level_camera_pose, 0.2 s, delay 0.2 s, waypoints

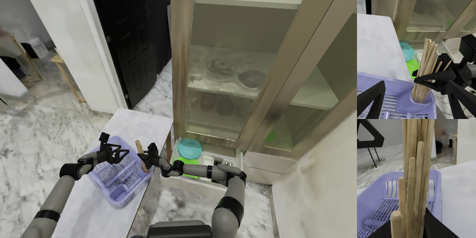R -214 813 465, -90 8 43, 43 22 88, 15. L -282 724 440, 66 44 61, 75 -36 -56, 75. Camera 986, 0 74 67, 100 0 0
R446703366410508543543522588015 L430681360566544561575464444075

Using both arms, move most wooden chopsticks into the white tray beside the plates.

R446697368410509543544522587000 L430681360566544560575464444075
